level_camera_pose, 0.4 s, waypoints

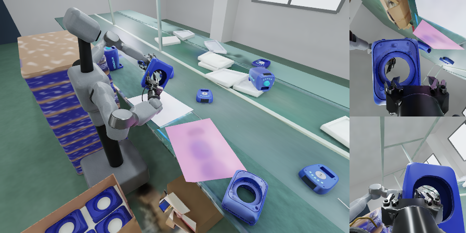R -167 574 1164, -15 -28 95, 85 45 27, 37. L -116 651 1303, 41 0 -91, 77 55 34, 78. Camera 936, 0 64 77, 100 0 0
R458644541485472595585545527037 L471663576541500409577555534078

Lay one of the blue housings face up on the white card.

R458644541485472595585545527000 L478666563540499408576556532069
